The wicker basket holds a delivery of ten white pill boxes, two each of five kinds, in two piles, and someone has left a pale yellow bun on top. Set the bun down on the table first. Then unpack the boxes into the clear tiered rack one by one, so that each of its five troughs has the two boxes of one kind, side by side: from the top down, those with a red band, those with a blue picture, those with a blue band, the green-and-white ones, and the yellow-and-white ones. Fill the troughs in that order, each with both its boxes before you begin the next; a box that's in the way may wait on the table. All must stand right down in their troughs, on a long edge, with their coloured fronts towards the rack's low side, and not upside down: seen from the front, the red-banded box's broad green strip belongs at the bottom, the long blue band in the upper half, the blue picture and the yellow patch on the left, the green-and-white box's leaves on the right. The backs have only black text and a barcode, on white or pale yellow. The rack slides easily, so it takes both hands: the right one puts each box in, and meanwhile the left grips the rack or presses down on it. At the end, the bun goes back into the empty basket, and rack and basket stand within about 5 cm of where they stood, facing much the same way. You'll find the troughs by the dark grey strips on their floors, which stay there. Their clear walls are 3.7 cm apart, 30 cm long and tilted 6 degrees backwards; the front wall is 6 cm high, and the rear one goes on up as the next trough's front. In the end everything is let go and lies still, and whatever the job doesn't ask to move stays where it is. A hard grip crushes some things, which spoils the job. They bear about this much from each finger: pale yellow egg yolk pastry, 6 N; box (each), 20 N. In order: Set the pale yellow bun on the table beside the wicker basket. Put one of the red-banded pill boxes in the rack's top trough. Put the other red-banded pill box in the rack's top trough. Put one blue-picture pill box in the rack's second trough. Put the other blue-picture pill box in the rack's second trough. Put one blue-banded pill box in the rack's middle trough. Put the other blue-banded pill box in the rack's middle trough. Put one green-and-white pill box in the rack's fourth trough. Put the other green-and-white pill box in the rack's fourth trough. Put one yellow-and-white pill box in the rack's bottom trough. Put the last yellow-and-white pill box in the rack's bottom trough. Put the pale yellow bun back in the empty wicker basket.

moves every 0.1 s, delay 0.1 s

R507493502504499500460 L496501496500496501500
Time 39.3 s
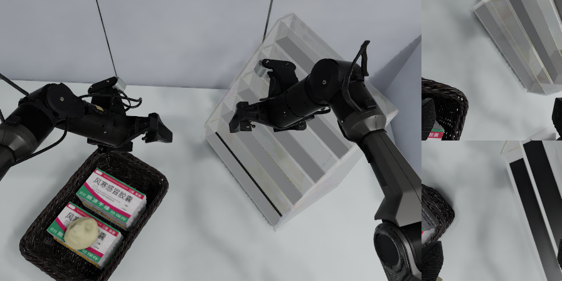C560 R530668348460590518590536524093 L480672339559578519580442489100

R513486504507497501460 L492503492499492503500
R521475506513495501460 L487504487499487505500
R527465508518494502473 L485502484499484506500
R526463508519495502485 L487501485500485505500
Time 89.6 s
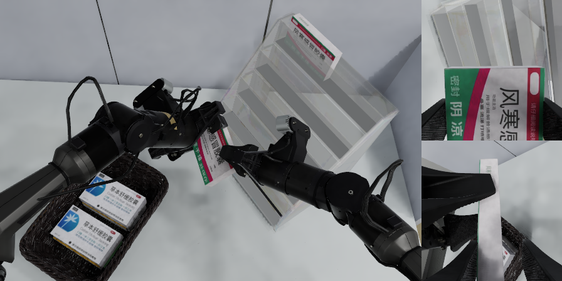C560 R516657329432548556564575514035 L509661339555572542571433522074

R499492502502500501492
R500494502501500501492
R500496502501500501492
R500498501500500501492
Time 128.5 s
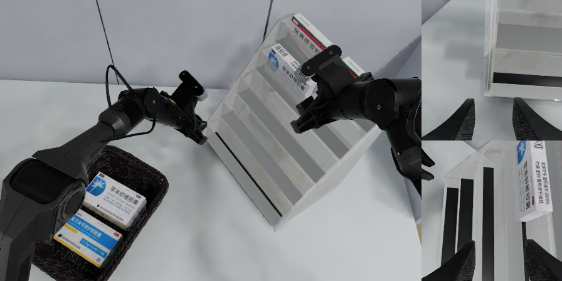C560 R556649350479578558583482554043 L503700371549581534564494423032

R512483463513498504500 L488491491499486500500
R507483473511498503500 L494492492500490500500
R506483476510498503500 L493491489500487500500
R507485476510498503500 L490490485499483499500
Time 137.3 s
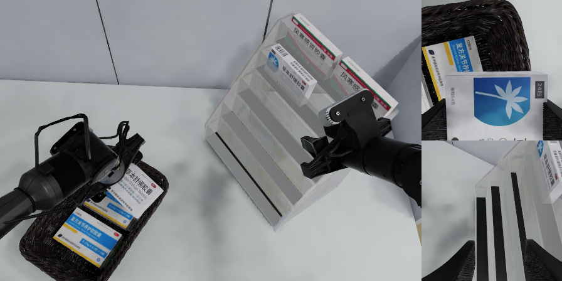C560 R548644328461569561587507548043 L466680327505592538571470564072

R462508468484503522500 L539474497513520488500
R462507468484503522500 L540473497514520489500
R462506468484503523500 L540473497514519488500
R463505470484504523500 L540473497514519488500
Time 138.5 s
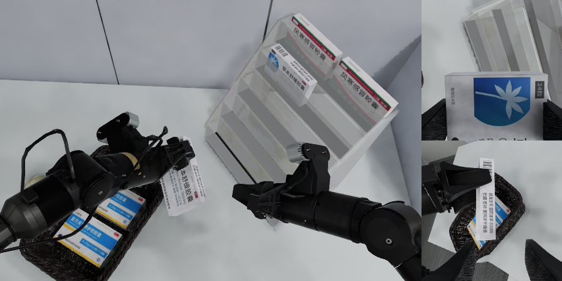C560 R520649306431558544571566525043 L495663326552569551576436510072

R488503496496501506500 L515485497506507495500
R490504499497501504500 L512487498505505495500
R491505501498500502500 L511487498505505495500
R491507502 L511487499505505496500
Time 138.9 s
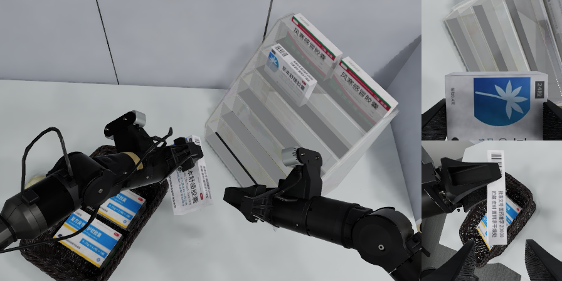C560 R517649305429554544568570524043 L499661326558564550574432501072

R490509503 L510488499505505496500
R491509503 L509490499504504496500
R493508502 L507491500503502497500
R496506501 L504493500502501498500
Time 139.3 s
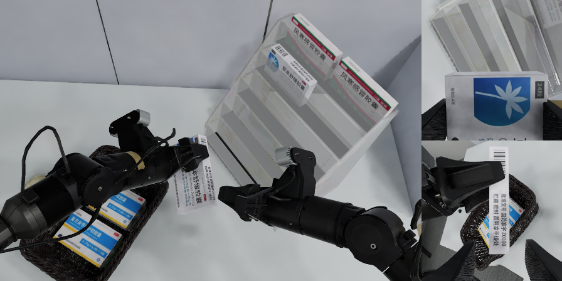C560 R515650306428554544568570524043 L501659325561562549572431497072

R497506500 L503494500
R497505500 L503494500
R497505500 L503494500
R498504500 L503494500
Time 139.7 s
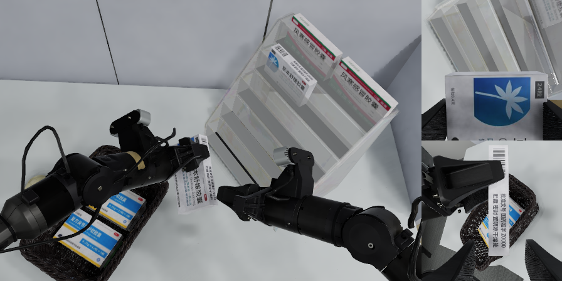C560 R514651306428555543568570523043 L501659325561562549572431497072

R499503500 L502494500
L502495501
L501496501
L501497500
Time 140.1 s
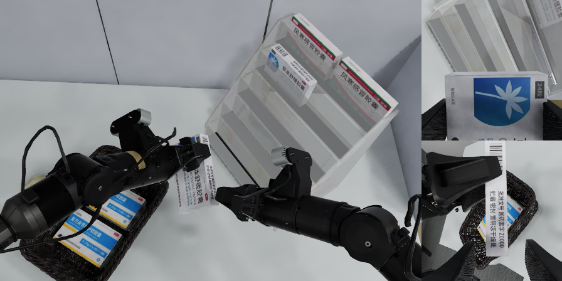C560 R514651306429555543568570523043 L502658325562561549571430496072

hold
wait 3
R495502504
R490505507
R483509511
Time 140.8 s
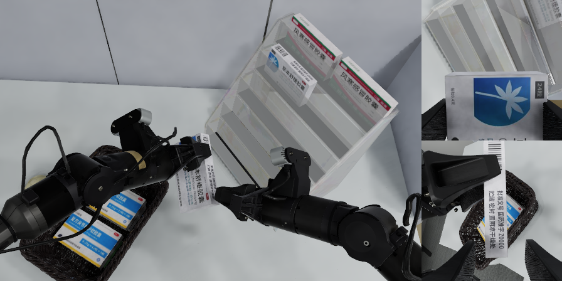C560 R512653307429556542568570522043 L502658325562561549571430496072

R479511514
R482508513
R486505510
R492499506
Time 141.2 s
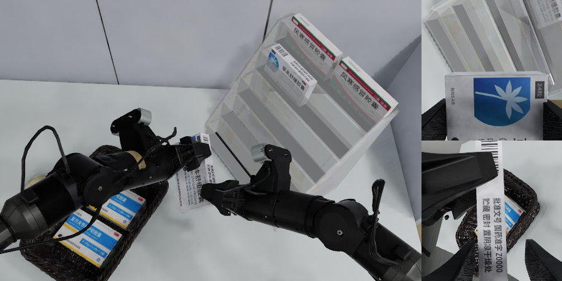C560 R507658310429557542568570521043 L502658325562561549571430496072

R496496504
R498495502502499501495
R498494502502499501495
R499494502502499501492
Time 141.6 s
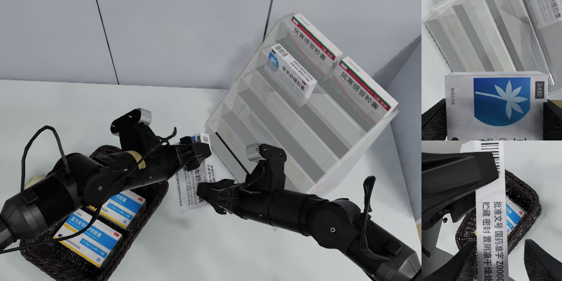C560 R506658310428556542568570522038 L502658325562561549571430496072

R500495502502500501492
R500496502502500501492
R500496502501500501492
R500497501501500500492
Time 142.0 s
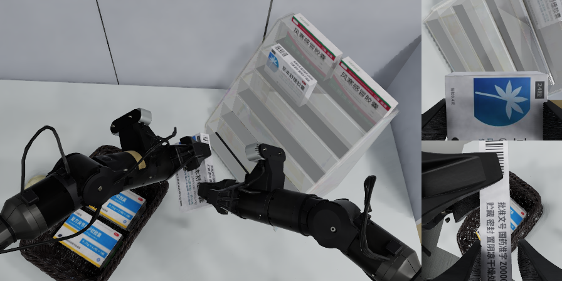C560 R506657311428555542567570523028 L502658325562561550571430496072

R500498501500500500492
R501500500500500500493
hold
hold
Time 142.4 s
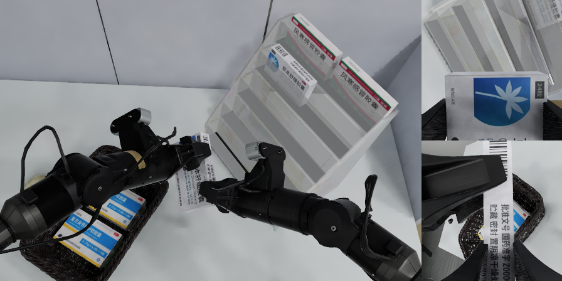C560 R506657311428555542567570524021 L502658325562560550571430496072

hold
hold
L500501500500500500518
L500501500500500500518
L500501500500500500510
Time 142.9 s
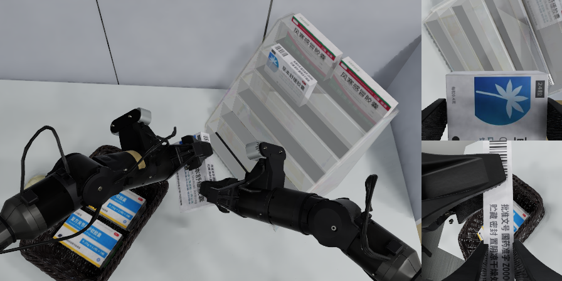C560 R506657311428555542567570524021 L502658325562560550571430496089

hold
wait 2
R504504501 L497498498
R508509503 L494495495
R512507507503497496500 L492493493
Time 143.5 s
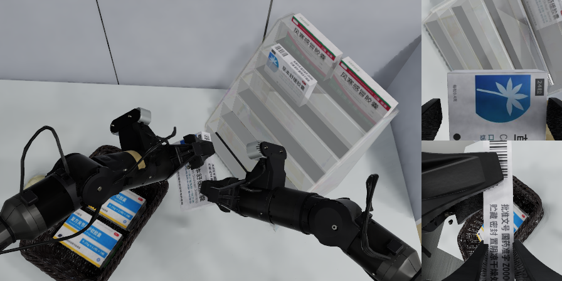C560 R508658312428555543568570524021 L501656325563559550571429495089

R514502510507494492500 L490494492
R515495513511491487500 L479501501500502503500
R515488517513489484500 L468508509501505506500
R518487518514489482500 L467516520504510509500
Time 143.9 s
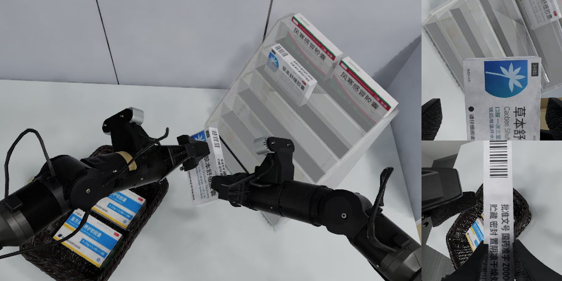C560 R512656316430558543572561534020 L496655325563560550572431492089

R521489518513490481500 L473521525505514511500
R517493514509493485500 L483520521504513510500
R520494515509494484500 L490523524505514511500
R525494517509494482500 L494524529506515511500
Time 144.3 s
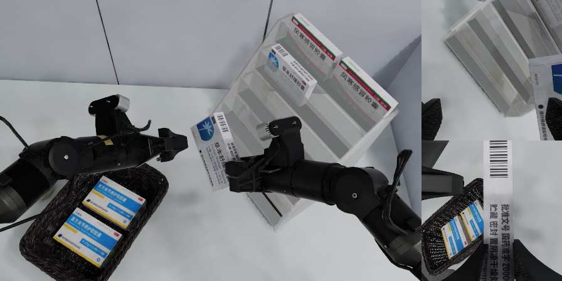C560 R518653321437564544577543548020 L489661333562564546577440478089

R521495514507495485500 L497519523505512509500
R525494515507496483500 L500521525505512509495
R530493517507497482500 L504523527505513510495
R527494515506498484500 L504520523504512509492
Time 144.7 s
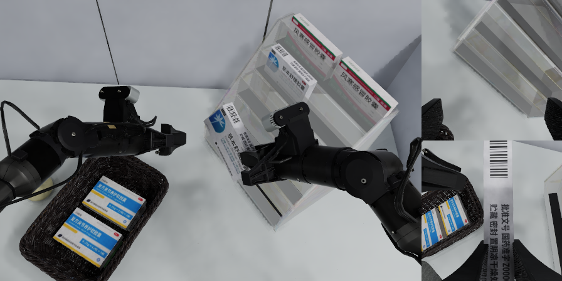C560 R526651326446570547580525555020 L489667342561567542579451462085

R531494515505499483500 L505522524504512509492
R535493515505499482500 L506523525505513510492
R532494514504500483500 L505522523505512509492
R536493513504500482500 L506523523505513510492
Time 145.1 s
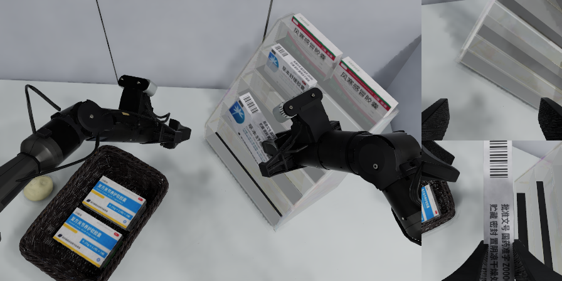C560 R538648331460576551582505557020 L492675351560571538577463447072

R539492513503501482500 L507524525505513510492
R538491512503502483500 L507523524505512510492
R540490511503503482500 L508524523504512510492
R542490510502504482500 L509524523504513510492
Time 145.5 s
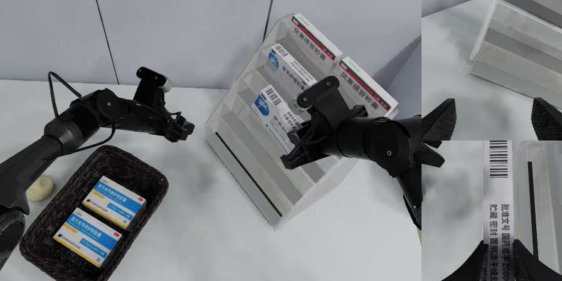C560 R548645334473580554582490556020 L495681359557574536573474437062

R544489510501504482500 L510523523504513510492
R540490508501504484500 L513526524505514511492
R534491506500504486500 L515528526506515512492
R526493504500503490500 L514525521505513511492
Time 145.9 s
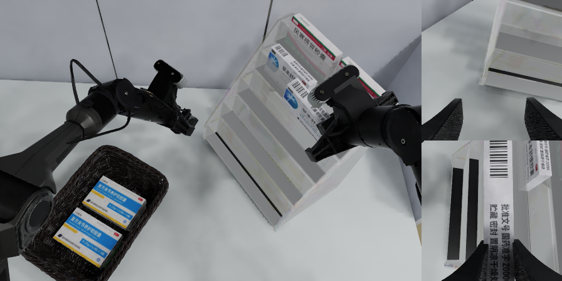C560 R562642337490582556581474553020 L499689369553578533564488424048

R516496503500502494500 L514524516503511509492
R508498502500501497500 L515522512502509507492
R504499502 L515520511501507505492
R503499502 L513518508500506505492
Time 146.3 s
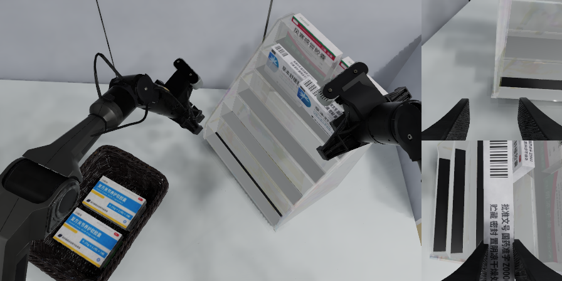C560 R564641337492583556580472553021 L503695374551580532558495419038

R503499502 L508513504499504504493
R503499502 L507510501499502502495
R502499502 L507509500
R502499502 L508509500
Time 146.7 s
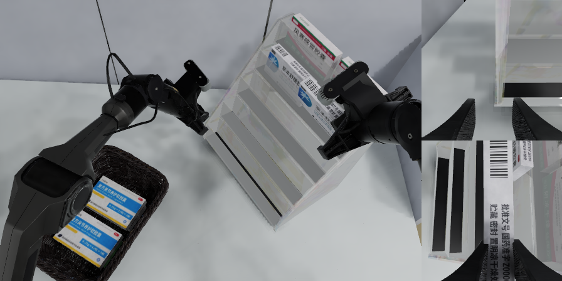C560 R565641337493582556580471552021 L506698376550581531555498417031

R501500501 L508508500
L508507500
L507507501
L507507501
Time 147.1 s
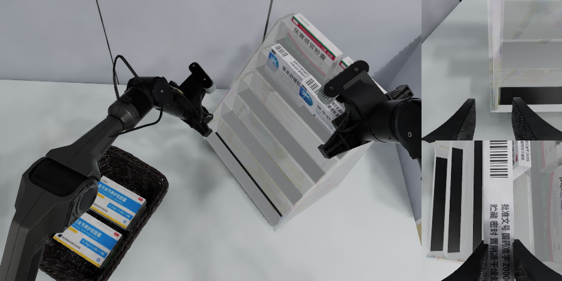C560 R565641337493582556580471552021 L509700376550581531555498416031

L505506500
L502504499
L500502499
hold
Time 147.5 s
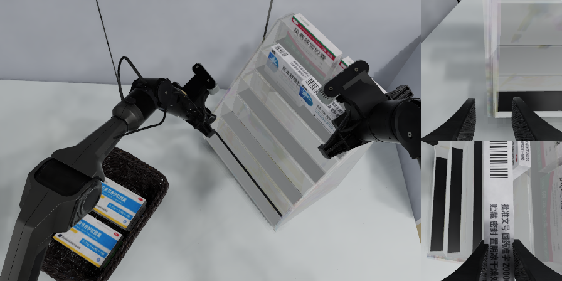C560 R565641337493582556580471552021 L510701377550581531555498416031

hold
L500502499
L500502499
L500502498
L500502498
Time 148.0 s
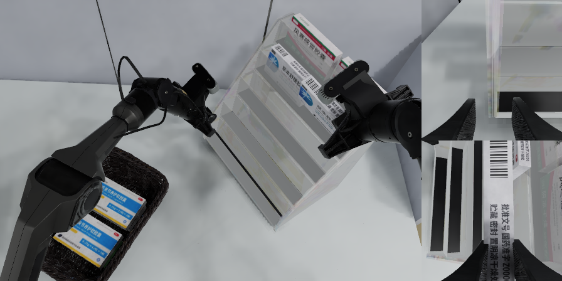C560 R565641337493582556580471552021 L510701377550581531555497417031

hold
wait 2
R503501504 L503505501
R507502508 L506510503
R514504517 L509515505500501501500
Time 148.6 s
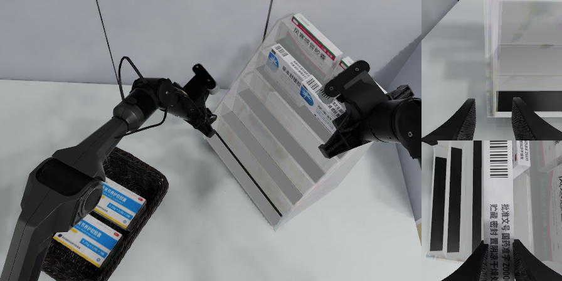C560 R567642338495583556581471551021 L511703377550581530555497417031

R517504524500500500500 L511518507
R514501524 L510515506
R511499521 L507511505
R505497513503498501500 L504504503500500500495
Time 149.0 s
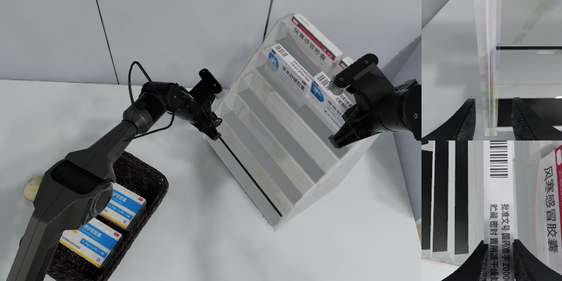C560 R573645344496585553581472551021 L514709378549582529554497416031

R500495508503498501500 L502500502500500499495
R497494505503498501500 L501498502500500499492
R496494504503499501500 L500498502501500499492
R496494504502499501500 L500497502501499499492
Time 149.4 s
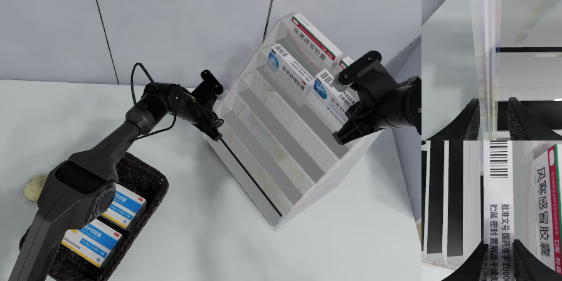C560 R574645345496584554581471551021 L514709379549582529554497416019

R496494504502499501500 L500498501501499500492
R497495504 L500497502501499499493
R497498502 L500497502501500499494
R498499501 L500497502501500499495
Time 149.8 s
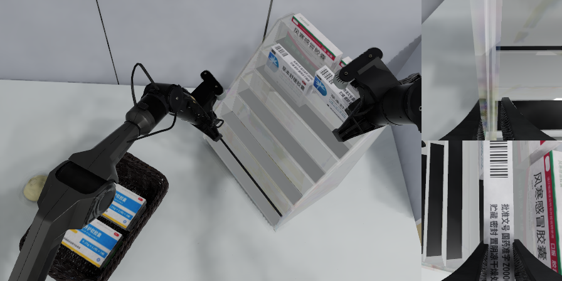C560 R573644346495583555581471551021 L514710379549582529555497416009

L500497501501500500495
L501497500500500500495
L501497499
L501497499
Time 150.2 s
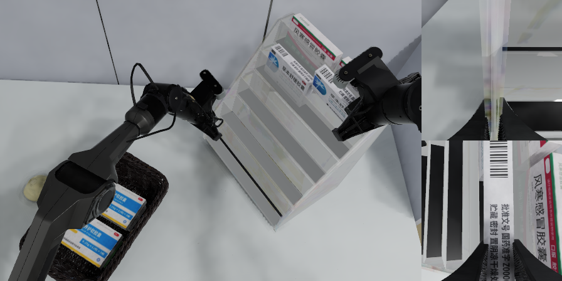C560 R573644346494583555581472551021 L514710379549582530555497417004

L501498499
R501505501499500501500 L501498499500501500506
R501509501497500501500 L501498499
R502518502495500502500 L501498499
R504525503492501503500 L501498499
R505527503491502503500 L501498499
R504527502491502503500 L501498499
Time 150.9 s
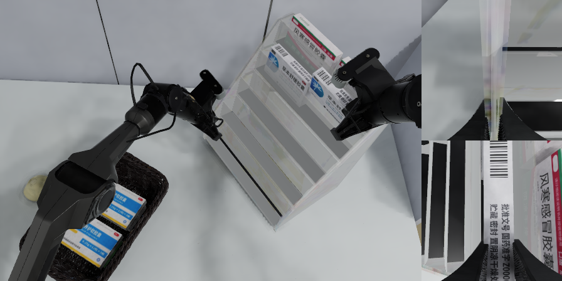C560 R573649348492586551582476552021 L514710379549582530555497417004

R504525500491501502500 L501498500
R504524498492501502500 L501498500
R504521497493501502500 L501498500
R503518496493501502500
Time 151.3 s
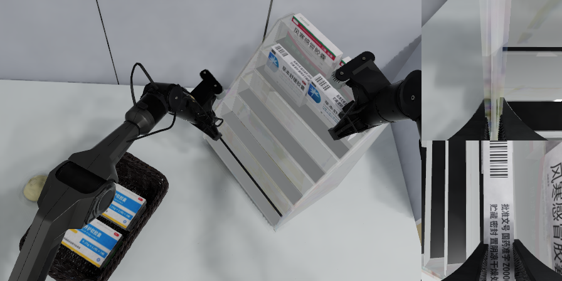C560 R574655349491589545583482553021 L514710379549582529555497417004

R503513496495501501500
R503509496496501500500
R503507495497500500509
R503507495497500500509
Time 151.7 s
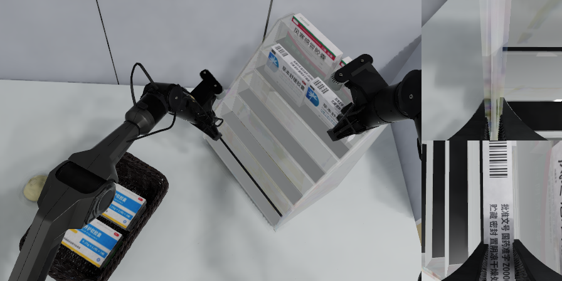C560 R574656349490589544583483553026 L514710379549582529555497417004

R503507495497501500506
R502507495497501500500
R501505495497501500500
R501504496
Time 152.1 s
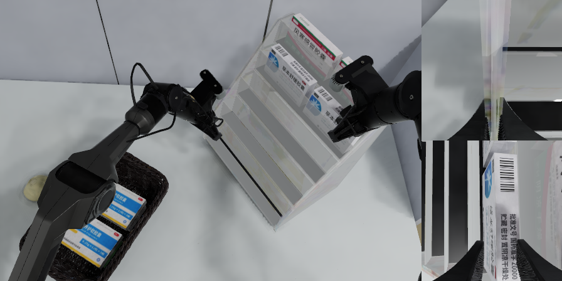C560 R575657349490590543583484553029 L514710379549582529555497417004

R501502497 L500499500500500500528
R501502498 L500499500500500500528
L500502501500499500518
L496509502
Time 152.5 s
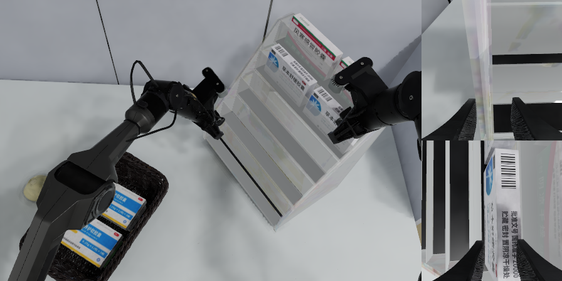C560 R575658348490590542583484553029 L516706378551581529553498415032

L495512503498497501500
L495511502
L495510502
R499495499502499501500 L496507503
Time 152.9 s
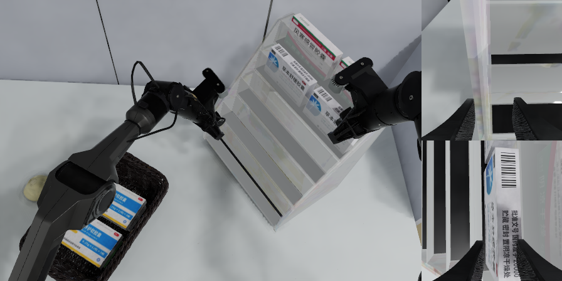C560 R575658348490590542583485553029 L515708378550582529554497416032

R499489498504499503500 L497504503
R495482493506498504500 L494498500
R490475488508498505500 L492491497
R479479481508498503500 L483481491
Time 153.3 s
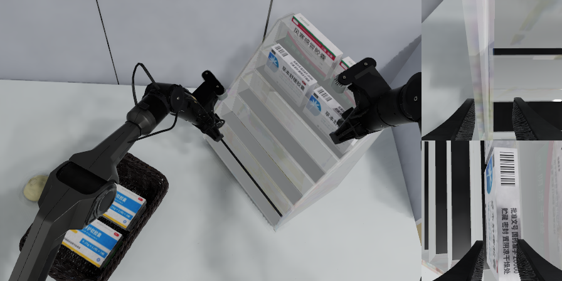C560 R574655345487589544584486552029 L513709377549583528555496416032

R470485477507498502500 L476471487
R475491484505498501500 L482475491
R472498492510498503512 L483478489501495498500
R468504496515498504512 L482482484500490499500
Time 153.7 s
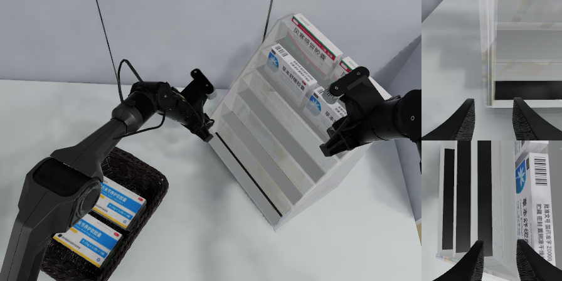C560 R566654340484587546583487553034 L507703374548583529556497417032

R469504498515498504507 L484485483499490499500
R466504499517497505500 L485485483499487499500
R464505500519497506500 L485485481499484499500
R467504500518497506500 L487487481499485499500
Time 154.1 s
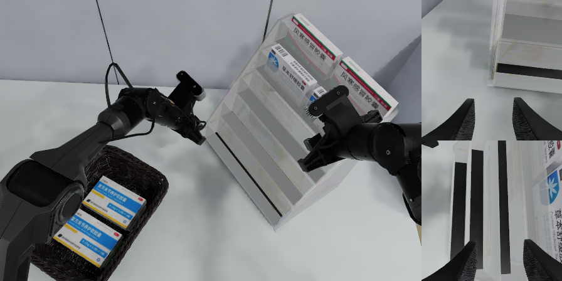C560 R555659337479580557583483554040 L500700368543583534568495427032

R471501501517498505500 L486486478498483499540
R474498501516498505500 L484485474498481499540
R482494502512498504500 L480484470497477499540
R490491502509499503500 L479484470497476499534
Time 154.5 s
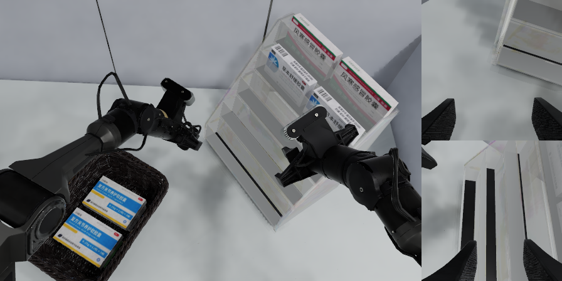C560 R547663337475571566583480553040 L493696359534585541584492447084

R495489502506499502500 L478484470497476499521
R496489502505499501500 L478485470497476499508
R496490502505499501500 L477488469497476499500
R497490502505499501500 L477493468496476500500
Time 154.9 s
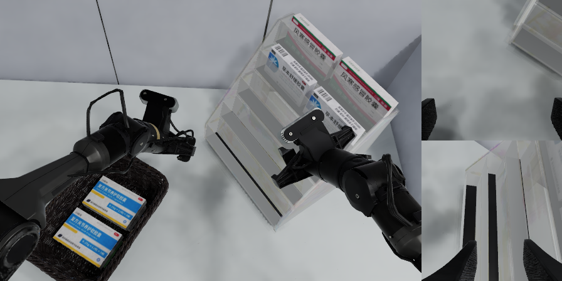C560 R547662337475569567583480552040 L485691350522586546596490472099

R498491501504499501500 L475498467496475500500
R499495501 L474501467495475501500
R499498500 L473503466495475501500
L473503466496475501500
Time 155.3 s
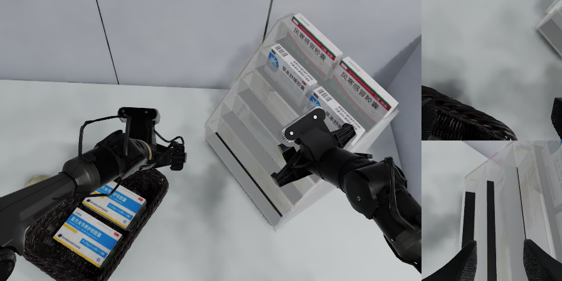C560 R547660338474567569583479552040 L478692341511588546599489497099

L473503466496475501500
L473502467496475501500
L473502467495475501500
L472502466495475501500
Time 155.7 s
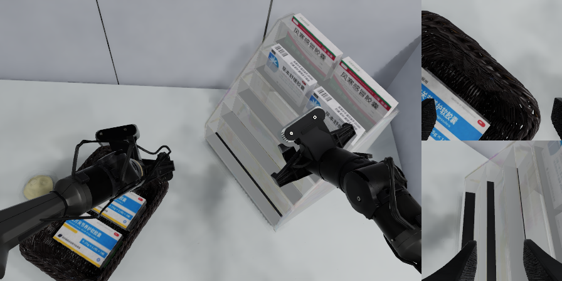C560 R547660338474567569583478552040 L469693329497590543595489529099

L471503466495475501500
L471503466496475502500
L471503466496474502500
L471503465495474502500
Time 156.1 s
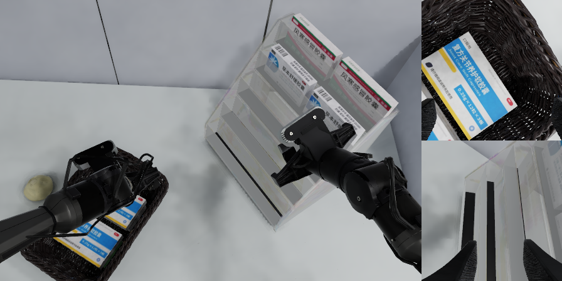C560 R547660338474567569582478552040 L460694319486592537583491555099

L471504465495475502500
L473505467495477502500
L481504474496483501500
L484503477496486501500
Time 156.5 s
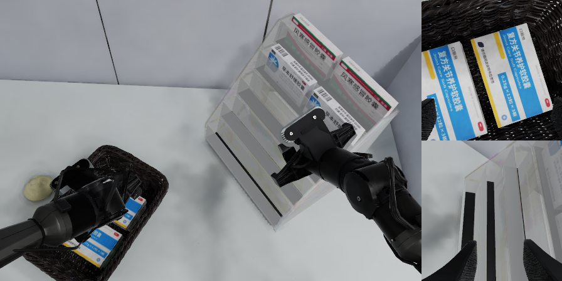C560 R547660338474567569582478552040 L453695310478593529568493573099

L486502480497487501500
L485503480497488502500
L486503482497490502500
L489502484497492502500
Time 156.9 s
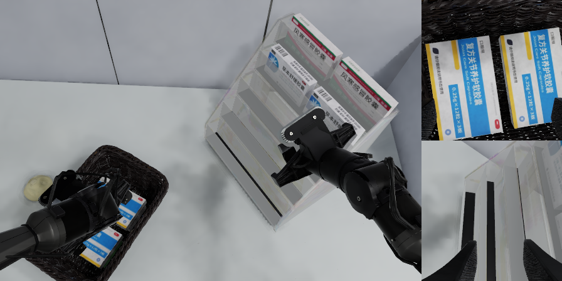C560 R547660338474567569582478552040 L450696306475594525559494581099

L490501486497493502500
L490501487497493502500
L490501487497494502500
L490501487497494502500
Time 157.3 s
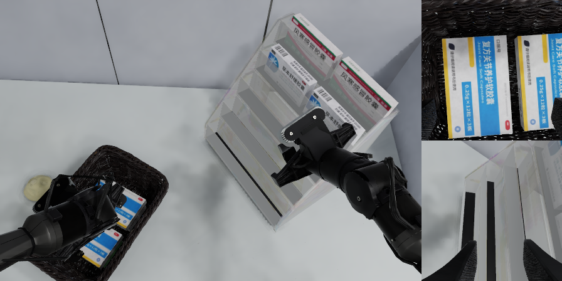C560 R547660338474567569583478552040 L449697304474594522554495584099

L491501489498495502500
L492500491498496502500
L494500494498497502500
L495499495498498502500
